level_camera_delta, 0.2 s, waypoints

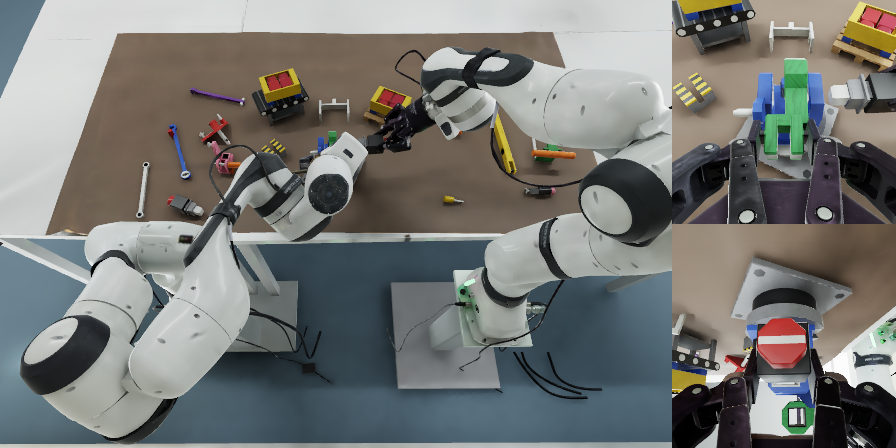R 101 846 638, -70 71 -3, 4 -1 -100, 39. L -31 801 558, -2 71 71, 100 -1 3, 40. Camera 982, -2 91 42, 100 2 0

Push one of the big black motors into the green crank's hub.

R500500500500500500461 L499511504500500499460
